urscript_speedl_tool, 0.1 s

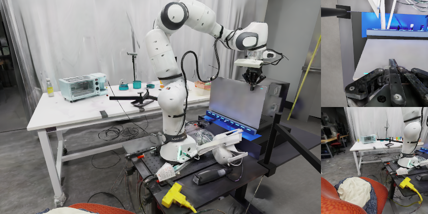R 525 273 1009, 10 99 6, -57 1 82, 0. Camera 592, 0 36 93, 100 0 0

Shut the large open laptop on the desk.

speedl(in_tool([-0.188, -0.002, 0.114, 0.01, -0.27, 0.00]), a=5)
rq_move(254)
